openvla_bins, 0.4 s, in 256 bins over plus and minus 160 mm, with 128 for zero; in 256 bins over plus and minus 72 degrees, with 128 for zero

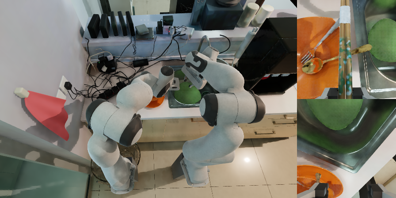R 278 -113 1109, -37 63 68, 50 75 -43, 45. L 109 -64 1113, 3 31 95, 100 1 -4, 13. Camera 1095, -2 -50 -87

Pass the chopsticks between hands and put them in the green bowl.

85 135 127 126 129 128 148 119 143 127 133 157 176 0
